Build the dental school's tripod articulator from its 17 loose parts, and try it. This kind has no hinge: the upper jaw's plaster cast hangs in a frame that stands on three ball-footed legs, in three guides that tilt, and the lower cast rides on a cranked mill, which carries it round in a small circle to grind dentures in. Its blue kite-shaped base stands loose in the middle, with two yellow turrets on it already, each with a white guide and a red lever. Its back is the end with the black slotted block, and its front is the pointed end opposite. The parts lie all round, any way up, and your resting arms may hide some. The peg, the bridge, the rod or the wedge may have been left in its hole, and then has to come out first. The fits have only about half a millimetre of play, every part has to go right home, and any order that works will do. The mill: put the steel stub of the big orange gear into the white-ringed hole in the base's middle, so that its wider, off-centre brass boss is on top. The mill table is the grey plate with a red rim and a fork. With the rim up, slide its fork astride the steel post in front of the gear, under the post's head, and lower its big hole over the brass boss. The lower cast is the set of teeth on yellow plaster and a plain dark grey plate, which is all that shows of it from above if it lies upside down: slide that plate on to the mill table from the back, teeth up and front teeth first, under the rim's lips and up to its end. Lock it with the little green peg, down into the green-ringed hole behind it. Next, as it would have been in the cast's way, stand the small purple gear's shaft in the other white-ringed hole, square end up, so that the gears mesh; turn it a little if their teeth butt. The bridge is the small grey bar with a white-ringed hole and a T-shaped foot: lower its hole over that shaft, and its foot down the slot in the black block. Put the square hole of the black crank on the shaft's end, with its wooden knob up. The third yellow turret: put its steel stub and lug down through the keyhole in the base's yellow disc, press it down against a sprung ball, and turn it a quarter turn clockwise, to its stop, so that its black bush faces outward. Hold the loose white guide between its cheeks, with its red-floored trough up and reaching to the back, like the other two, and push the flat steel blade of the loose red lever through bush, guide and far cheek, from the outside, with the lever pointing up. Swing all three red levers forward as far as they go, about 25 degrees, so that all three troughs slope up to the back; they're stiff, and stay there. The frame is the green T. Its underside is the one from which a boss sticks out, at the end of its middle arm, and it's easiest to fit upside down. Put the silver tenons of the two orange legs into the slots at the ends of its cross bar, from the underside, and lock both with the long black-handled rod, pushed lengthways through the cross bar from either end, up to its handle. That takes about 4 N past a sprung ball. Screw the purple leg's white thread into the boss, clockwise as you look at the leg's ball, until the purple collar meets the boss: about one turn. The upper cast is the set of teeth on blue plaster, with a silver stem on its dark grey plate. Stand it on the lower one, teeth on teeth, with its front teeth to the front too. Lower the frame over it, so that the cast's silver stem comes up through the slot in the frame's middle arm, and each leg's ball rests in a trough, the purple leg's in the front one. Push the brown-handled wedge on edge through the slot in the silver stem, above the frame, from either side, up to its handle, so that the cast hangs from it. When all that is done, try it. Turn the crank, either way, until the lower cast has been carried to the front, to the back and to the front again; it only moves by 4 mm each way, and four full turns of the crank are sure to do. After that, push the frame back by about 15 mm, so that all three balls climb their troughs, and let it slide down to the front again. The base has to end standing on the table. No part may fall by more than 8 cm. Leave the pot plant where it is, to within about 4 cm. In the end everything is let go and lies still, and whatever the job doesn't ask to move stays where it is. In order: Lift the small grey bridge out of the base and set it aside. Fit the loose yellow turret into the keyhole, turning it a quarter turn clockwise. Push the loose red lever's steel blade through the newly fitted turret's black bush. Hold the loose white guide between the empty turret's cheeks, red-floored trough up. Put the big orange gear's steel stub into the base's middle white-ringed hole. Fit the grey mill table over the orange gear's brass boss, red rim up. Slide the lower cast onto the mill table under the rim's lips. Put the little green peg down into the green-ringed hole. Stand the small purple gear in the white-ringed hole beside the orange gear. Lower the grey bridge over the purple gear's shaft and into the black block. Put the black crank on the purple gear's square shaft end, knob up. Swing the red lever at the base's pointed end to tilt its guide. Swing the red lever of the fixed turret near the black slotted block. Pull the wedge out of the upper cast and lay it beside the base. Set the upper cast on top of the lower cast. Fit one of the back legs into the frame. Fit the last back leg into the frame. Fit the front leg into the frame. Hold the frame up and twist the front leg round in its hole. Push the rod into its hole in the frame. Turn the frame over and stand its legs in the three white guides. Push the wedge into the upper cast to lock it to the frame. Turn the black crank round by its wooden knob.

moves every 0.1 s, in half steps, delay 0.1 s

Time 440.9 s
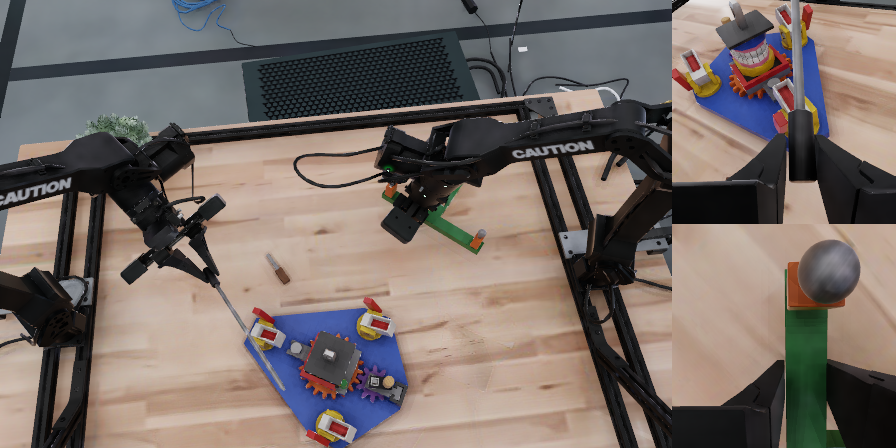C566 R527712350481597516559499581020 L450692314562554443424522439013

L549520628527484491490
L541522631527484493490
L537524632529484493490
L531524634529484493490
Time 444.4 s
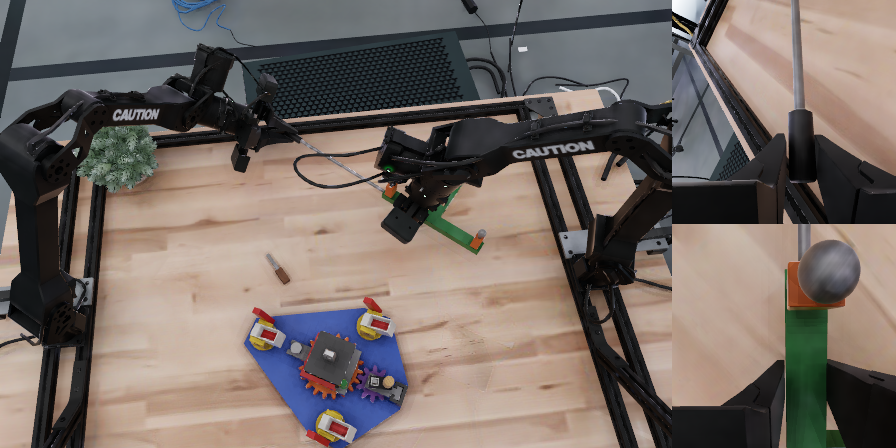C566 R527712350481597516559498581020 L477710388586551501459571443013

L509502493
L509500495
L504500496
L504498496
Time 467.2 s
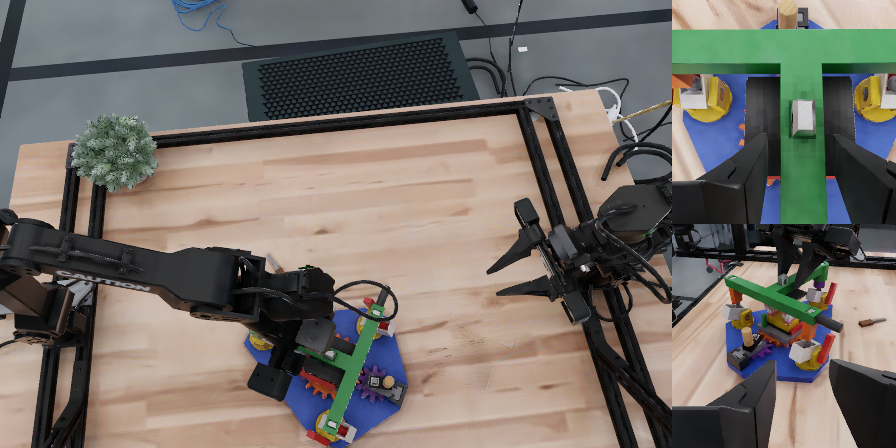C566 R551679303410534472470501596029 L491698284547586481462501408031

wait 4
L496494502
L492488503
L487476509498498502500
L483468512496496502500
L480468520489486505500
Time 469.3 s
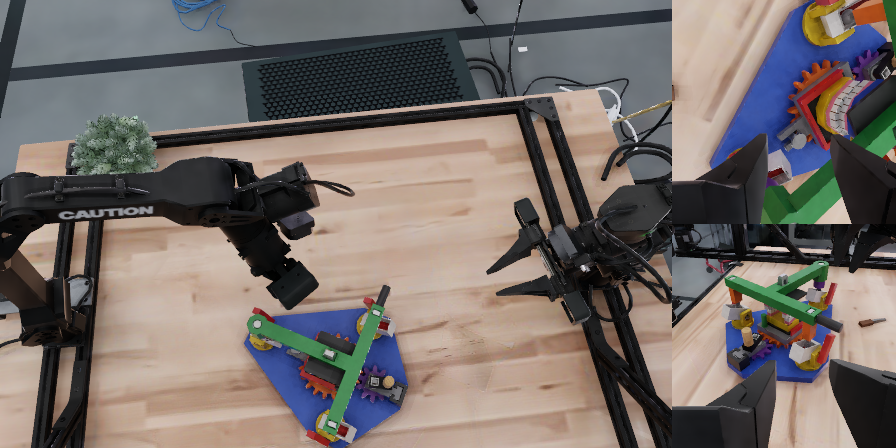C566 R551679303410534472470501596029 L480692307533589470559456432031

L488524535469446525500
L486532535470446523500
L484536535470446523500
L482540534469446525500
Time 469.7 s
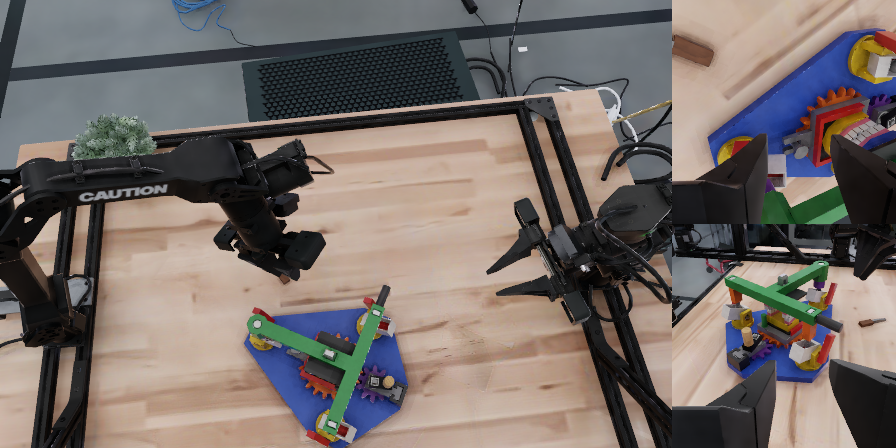C566 R551679303410534472470501596029 L478697314531588464585458469031

L482538534469446525500
L483536532469446525500
L483536532469446525500
L481534530467446525500
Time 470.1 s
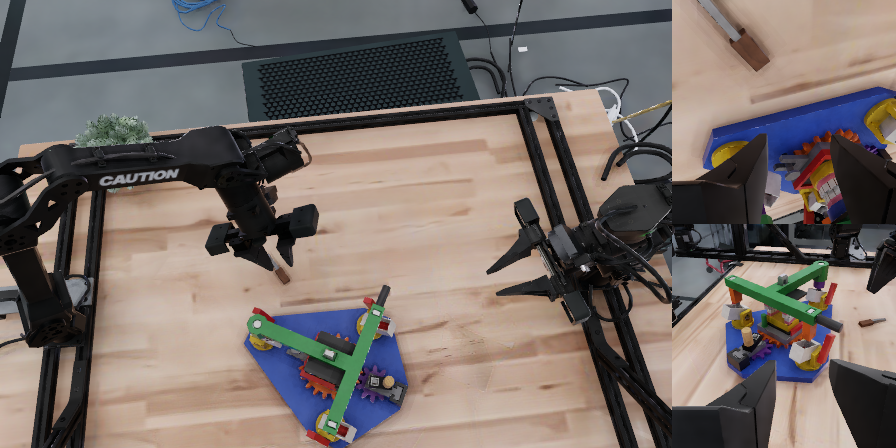C566 R551679303410534472470501596029 L474705321531585458595472512031

L479534528467448525500
L481528524472454521500
L482524520476460520500
L488516515485472513500
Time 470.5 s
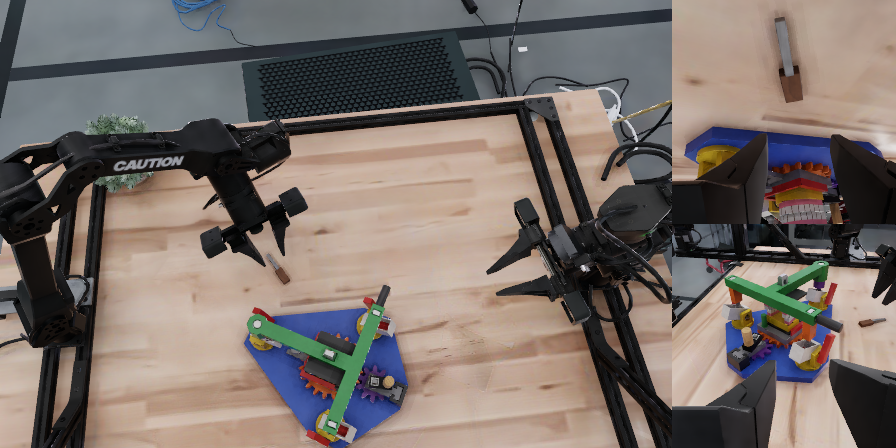C566 R551679303410534472470501596029 L470711327533581452588493548031

L491512509489482509500
L497504506496490504500
hold
hold
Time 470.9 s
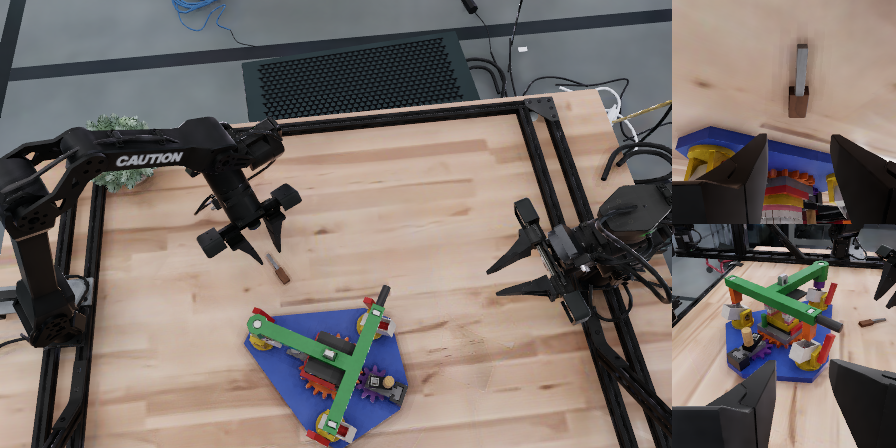C566 R551679303410534472470501596029 L468713329534580451582500558031

hold
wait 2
L502506496
L507510493
L511518487
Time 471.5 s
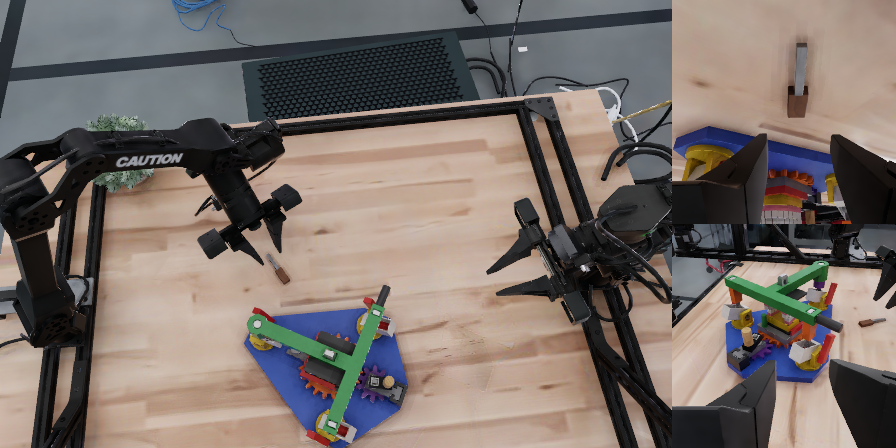C566 R551679303410534472470501596029 L469714328535580451582500558031

L514526483498500502500
L516528482
L514526483
L512522485
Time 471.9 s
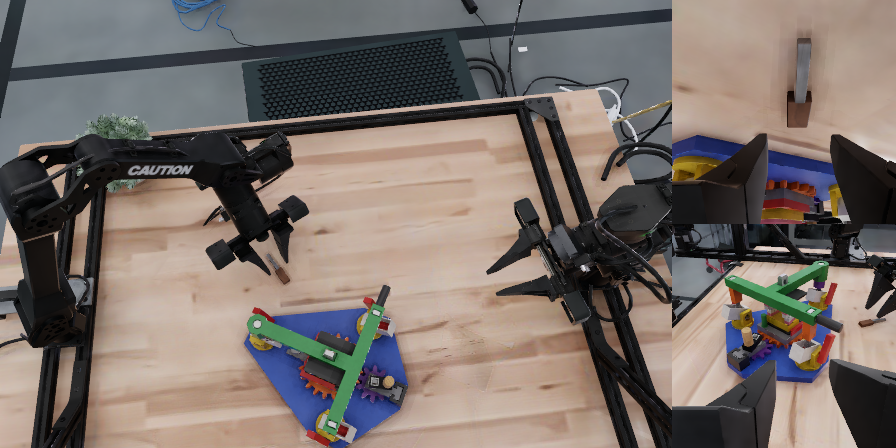C566 R551679303410534472470501596029 L471718325534580450582501558031

L507516491
L505514492
L505512492
L505512494
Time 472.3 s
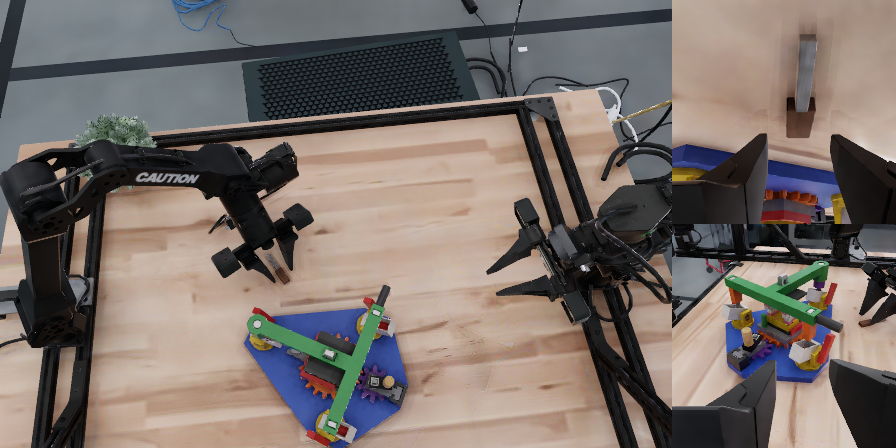C566 R551679303410534472470501596029 L473721323534580450582501558031

L503510494
L502508496
L503508494
L503510494
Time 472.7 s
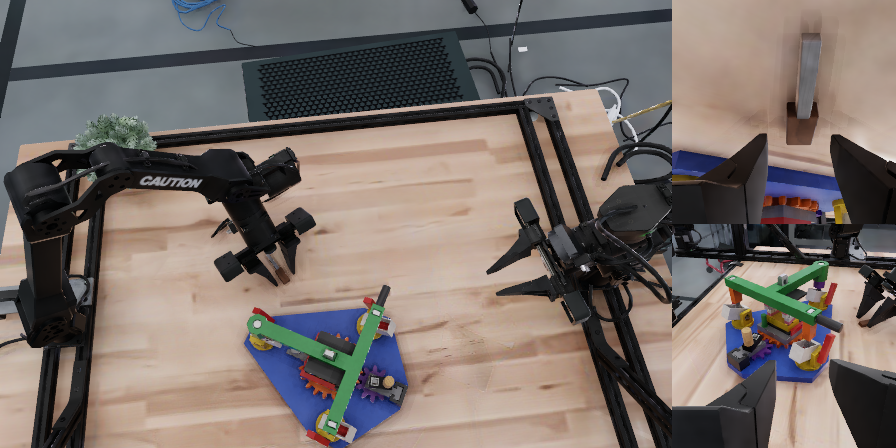C566 R551679303410534472470501596029 L474723322534580450582501558031

L502508498
L500504500500502500476
L500500502502502500476
L498502502500500502486
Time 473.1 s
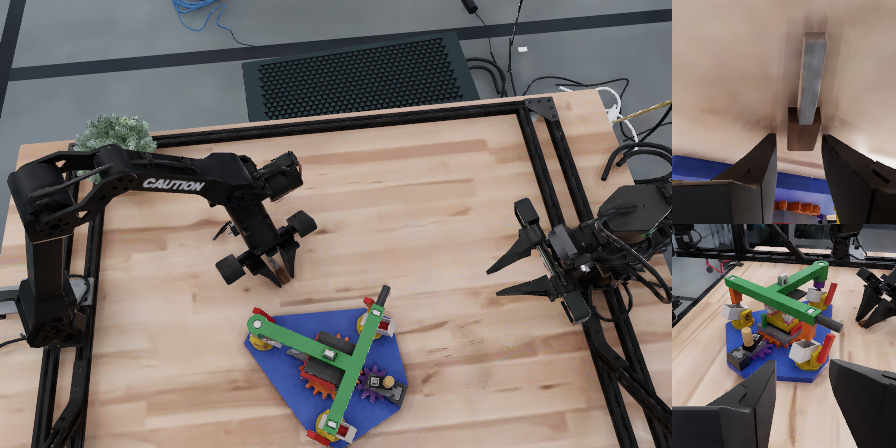C566 R551679303410534472470501596029 L474724321534580450582501557018

L500500500500500500494
L500500500500500500494
L500502500500500500494
hold
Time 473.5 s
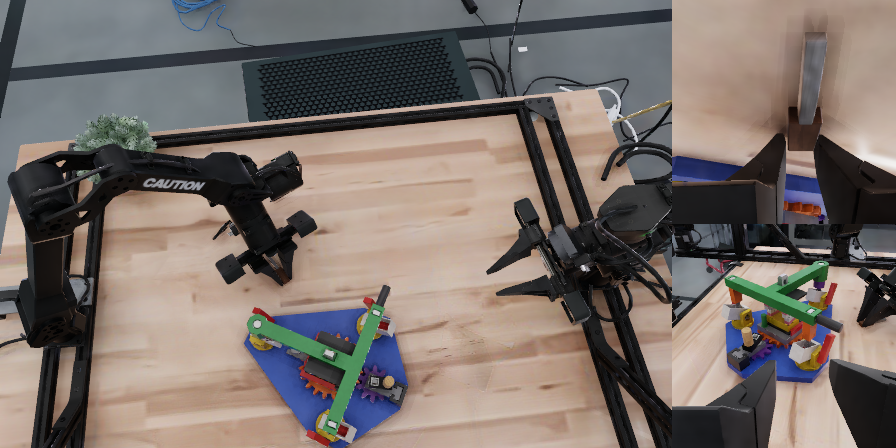C566 R551679303410534472470501596029 L474724321534580450582501557013

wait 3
L500492500
L500482500
L504470500506508497490
L508460501513516493490
L512458499525536488490
L516458500534552483490
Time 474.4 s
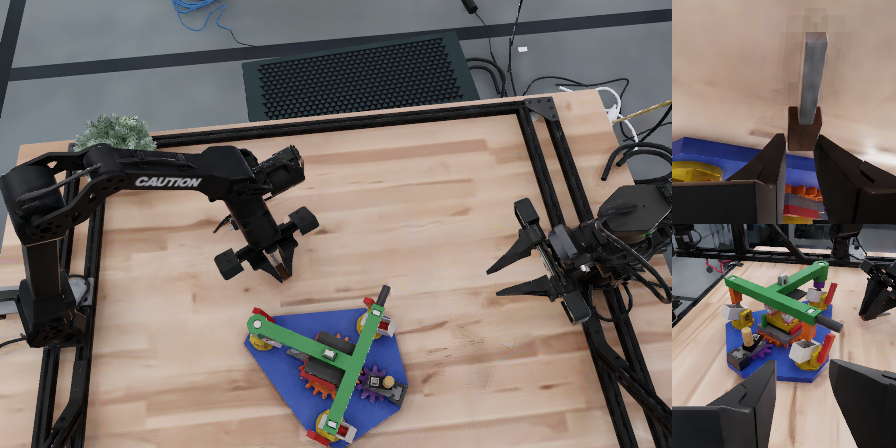C566 R551679303410534472470501596029 L475718321532582452586496550013

L524464498542570478490
L526470497548582479490
L525470494548584481490
L521470494544580482490
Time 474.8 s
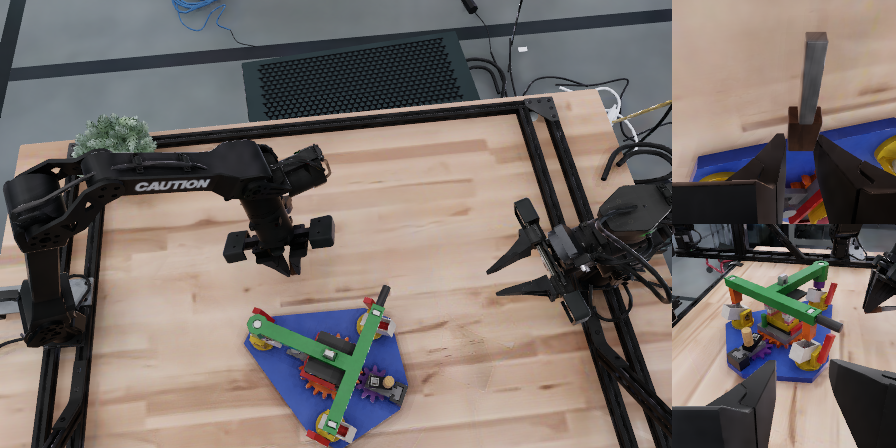C566 R551679303410534472470501596029 L479712320522590463597476499013

L519472496538574486490
L517474496533570489490
L515472495531566491490
L513470495531564493490
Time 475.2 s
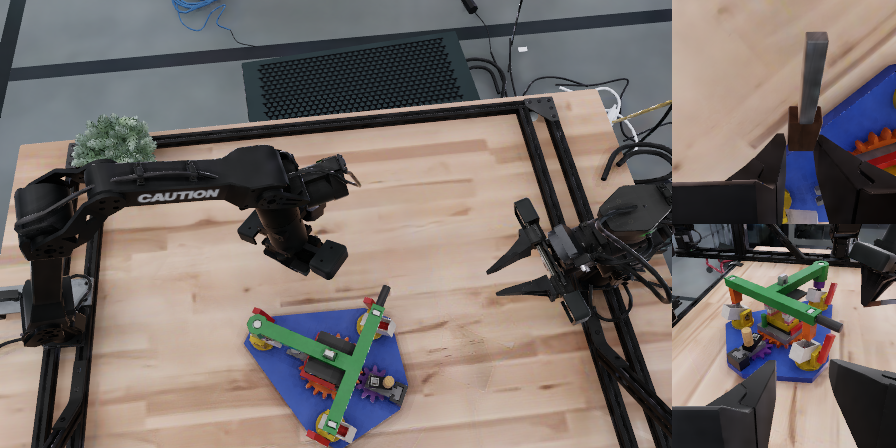C566 R551679303410534472470501596029 L483706319515596477580474446013

L513470493531564495490
L513470493529564495490
L511468493528564497490
L511468493528566499490
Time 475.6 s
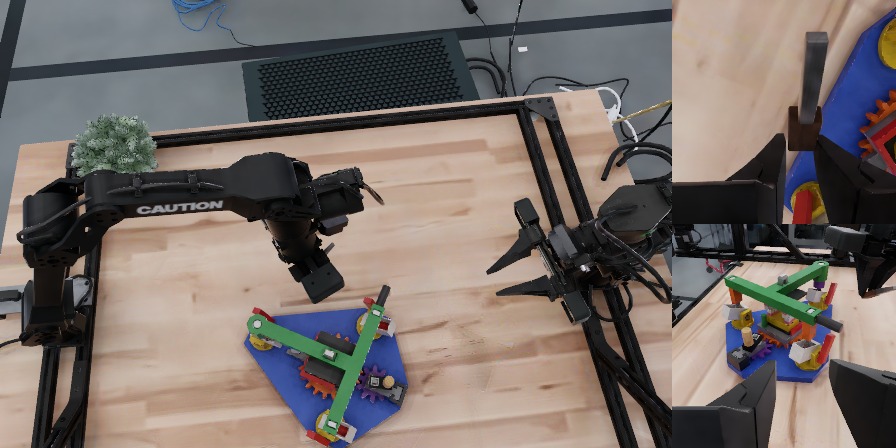C566 R551679303410534472470501596029 L485700317511599490546486412013

L511474495528564501490
L513480491528564501490
L515488491528568503490
L517494492530572503490
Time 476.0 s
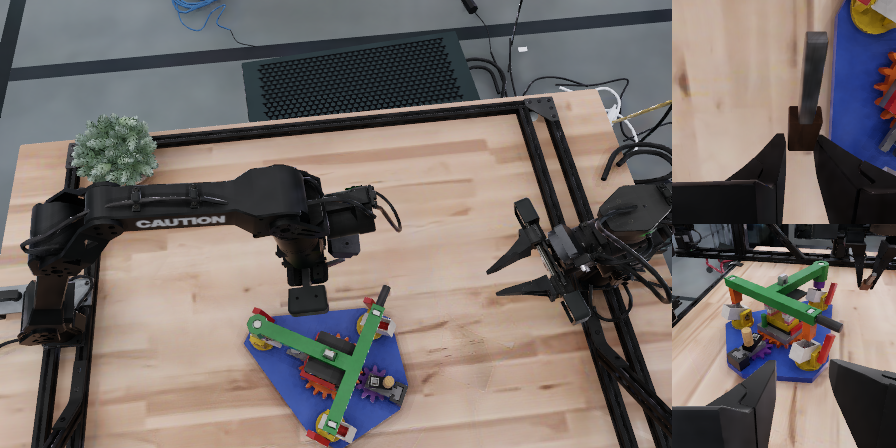C566 R551679303410534472470501596029 L487696315509600504503503400013

L519502490533578507490
L523504488535582510490
L526502483539588514490
L528498481541594516490
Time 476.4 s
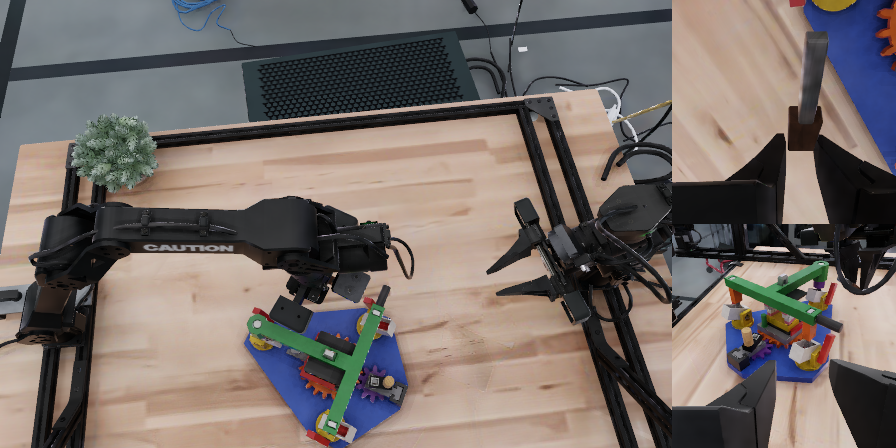C566 R551679303410534472470501596029 L491697313510598520449522417013

L528496479544594521490
L528496477544592525490
L527492475546590527490
L529490473547590529490
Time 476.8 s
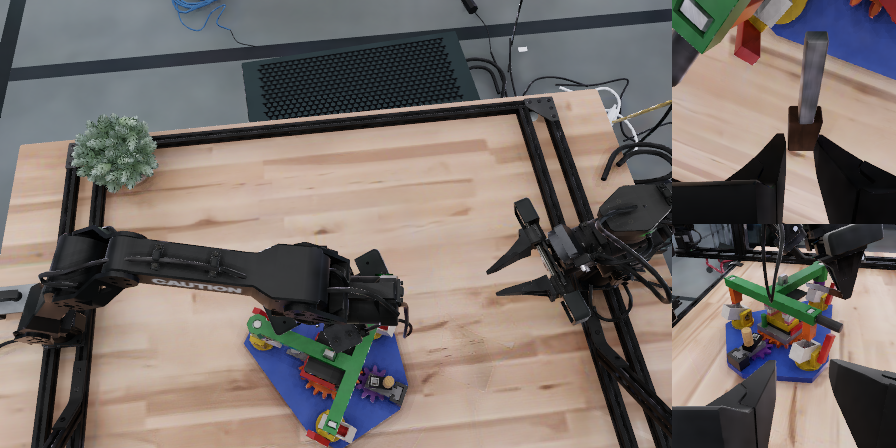C566 R551679303410534472470501596029 L496697309515591539407526474013

L525488472543578529490
L521490474539568528490
L516490482528546519490
L509492487519530514490
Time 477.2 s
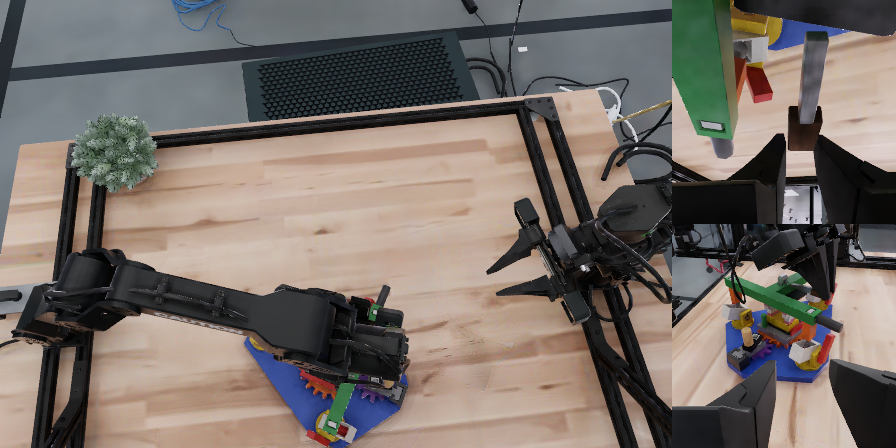C566 R551679303410534472470501596029 L501695304522582553405506530013

L505494494510512505490
L502496498
hold
hold
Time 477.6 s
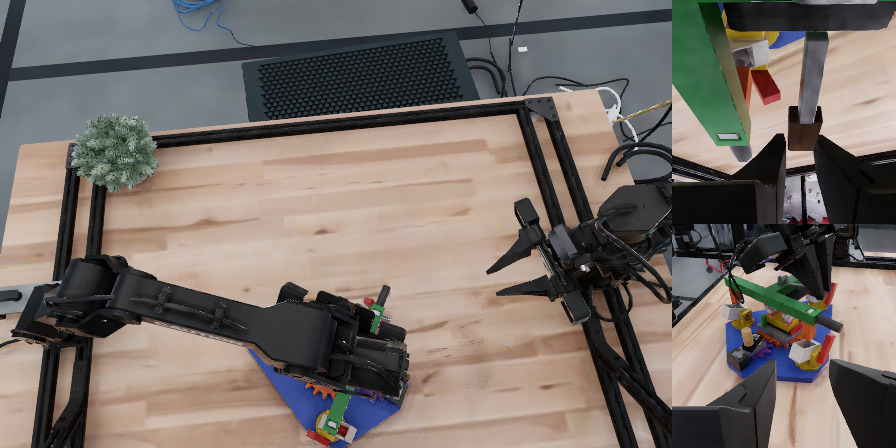C566 R551679303410534472470501596029 L501694303524579556408500539013

hold
L498500498
L498498496
L497500494
L497498492
L497498492
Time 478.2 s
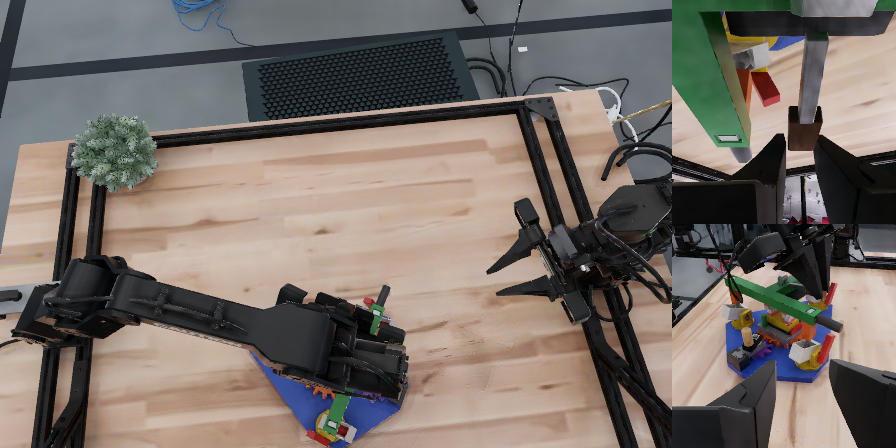C566 R551679303410534472470501596029 L501694302524579556408501539013

L497498494
L495500491500500498490
L497500492
L497500494
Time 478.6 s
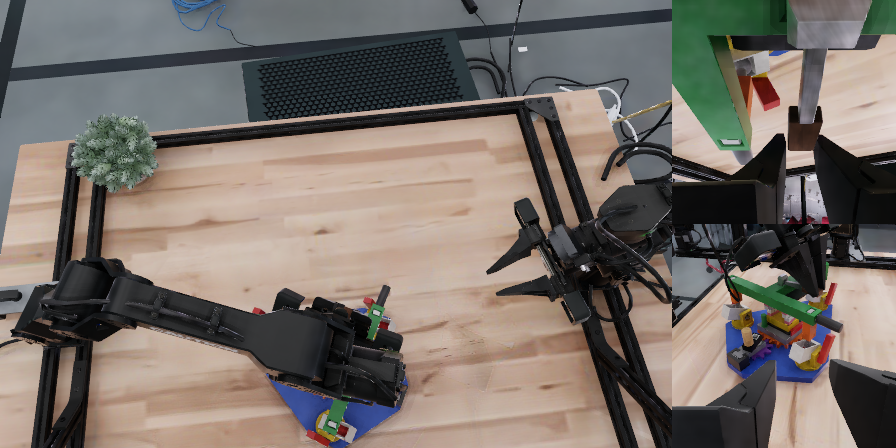C566 R551679303410534472470501596029 L500694300524579556408501539013

L497500494
L497498492
L497500494
L496498496
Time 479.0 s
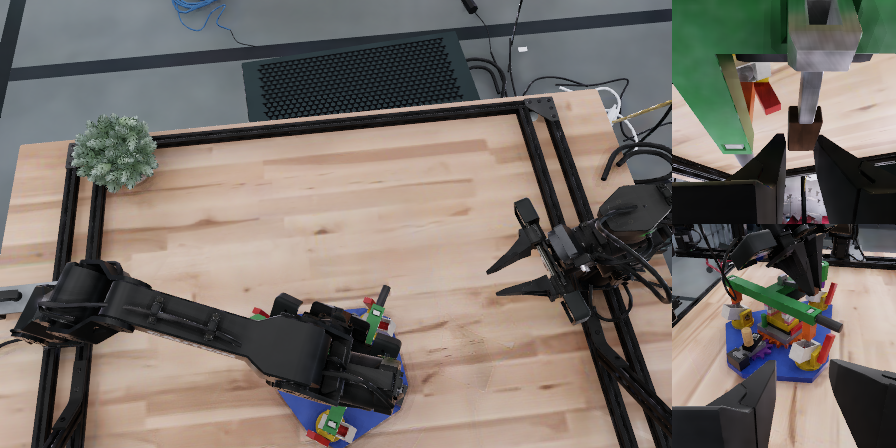C566 R551679303410534472470501596029 L500694299525579556408501539013

L496500496
hold
hold
hold
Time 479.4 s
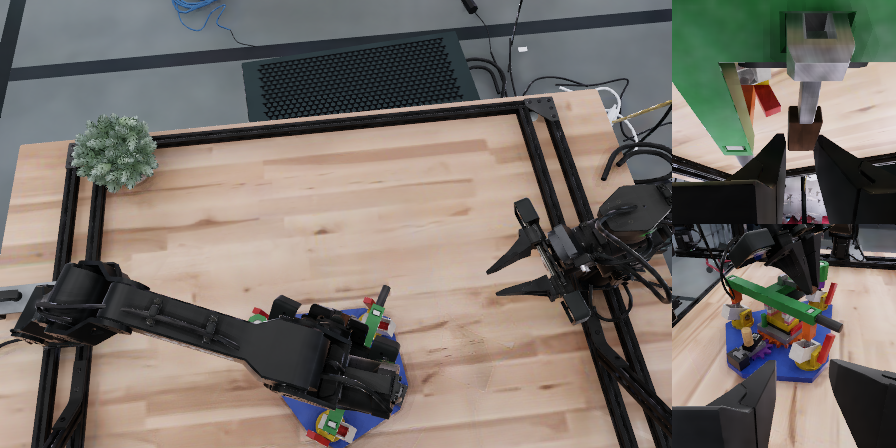C566 R551679303410534472470501596029 L499694298525579556408501539013

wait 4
L500500498
L500500496
L499500492
L497500490
L497500494
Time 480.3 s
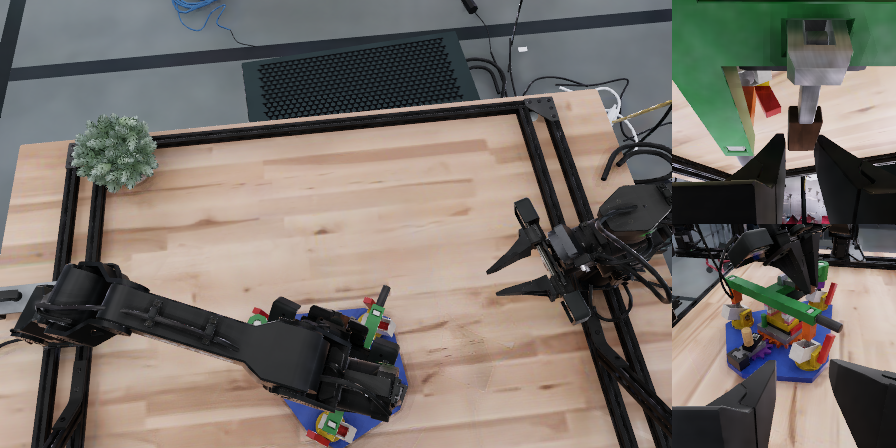C566 R551679303410534472470501596029 L499694297525579556408501539014

L495500491
L495500491
L495500489
L497500492
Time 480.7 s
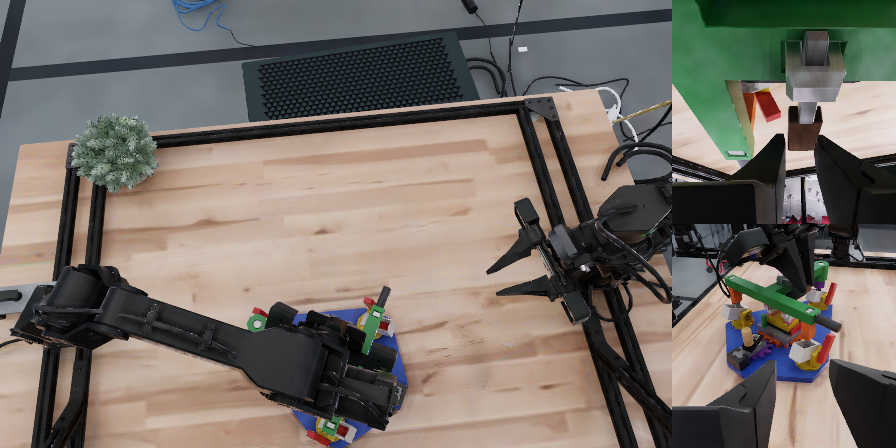C566 R551679303410534472470501596029 L498694295525579556408501539014

L497500494
L497500492
L495500489
L497500492
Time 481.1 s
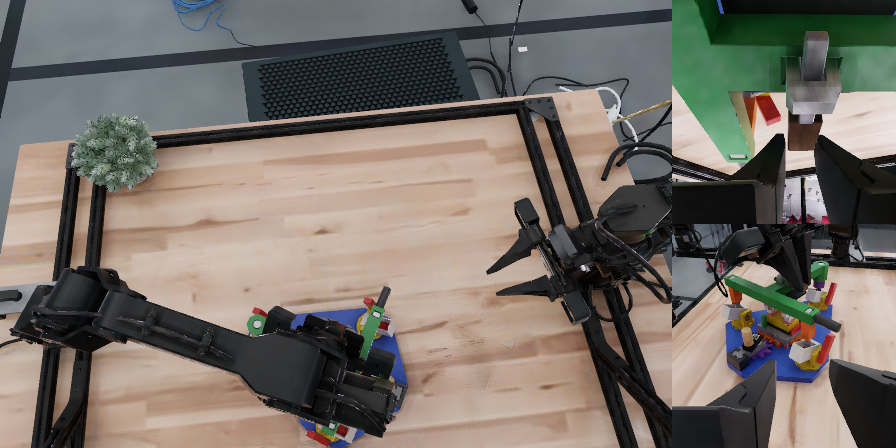C566 R551679303410534472470501596029 L498694294525579556408501539014

L497500492
L495500491
L495500487
L497500492
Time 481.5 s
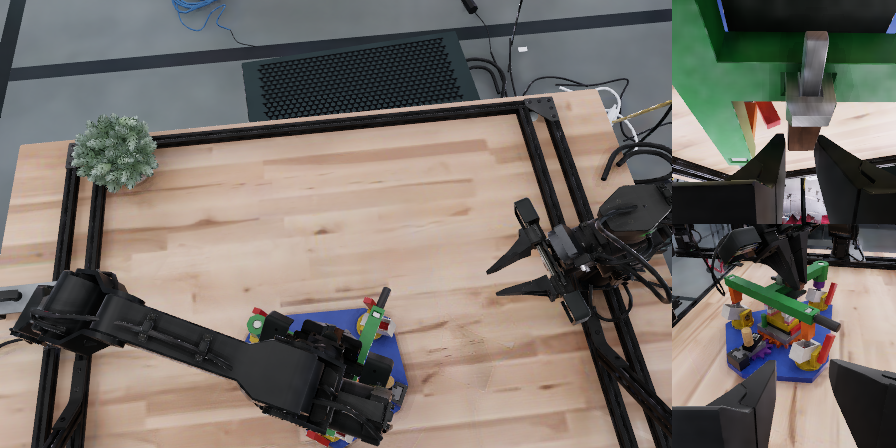C566 R551679303410534472470501596029 L497694292525579556408501539014

L497500492
L495500491
L497500492
L499500494
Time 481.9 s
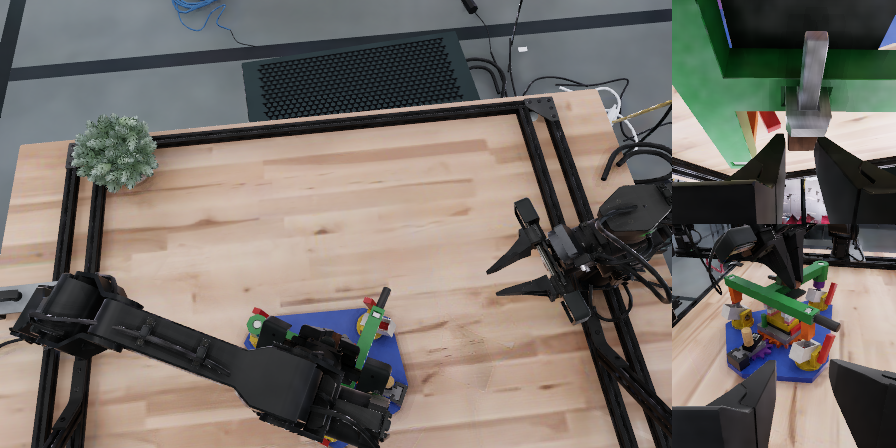C566 R551679303410534472470501596029 L496694291525579556408501539014

L499500494
L499500494
L498500496
hold
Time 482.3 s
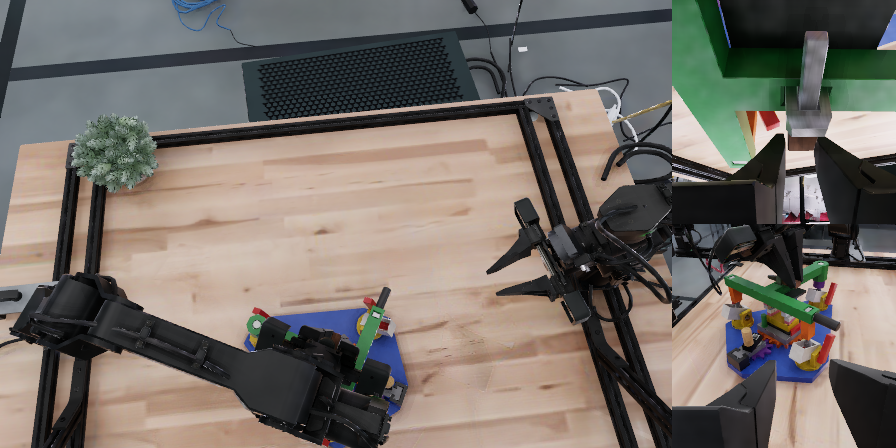C566 R551679303410534472470501596029 L496694291525578557408501538014

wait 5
L498502496500500500514
L500500498500500500510
L498500498500500500508
hold
